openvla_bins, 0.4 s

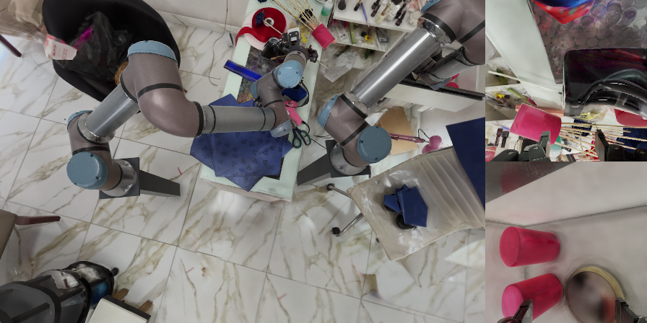R 935 -439 1216, 60 30 75, -76 -8 64, 87. L 243 -469 998, 31 -65 70, -93 -36 7, 53. Camera 1014, -1 -18 -98

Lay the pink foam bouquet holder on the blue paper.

121 123 111 128 128 128 254 128 128 128 128 128 128 153
